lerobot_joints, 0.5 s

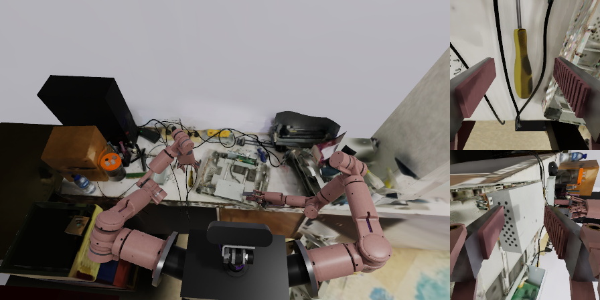R joints -6 77 -50 -104 -54 46 54, 334 -59 87, 20 89 -40, 9 39 92, 42. L joints -136 -93 115 -80 -29 114 -52, 470 256 72, -2 -5 -100, 5 -100 5, 59. Camera -154 25 1254, 55 3 -84, 6 -100 0
{"right_j1.pos": -5.8, "right_j2.pos": 77.4, "right_j3.pos": -49.6, "right_j4.pos": -104.0, "right_j5.pos": -53.9, "right_j6.pos": 46.2, "right_j7.pos": 54.3, "right_grip.pos": 51, "left_j1.pos": -135.9, "left_j2.pos": -93.2, "left_j3.pos": 115.1, "left_j4.pos": -79.9, "left_j5.pos": -28.9, "left_j6.pos": 114.1, "left_j7.pos": -52.0, "left_grip.pos": 72}

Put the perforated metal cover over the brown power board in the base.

{"right_j1.pos": -0.4, "right_j2.pos": 74.9, "right_j3.pos": -50.2, "right_j4.pos": -109.2, "right_j5.pos": -52.7, "right_j6.pos": 45.9, "right_j7.pos": 54.5, "right_grip.pos": 68, "left_j1.pos": -135.9, "left_j2.pos": -93.2, "left_j3.pos": 115.1, "left_j4.pos": -79.9, "left_j5.pos": -28.9, "left_j6.pos": 114.1, "left_j7.pos": -52.0, "left_grip.pos": 74}
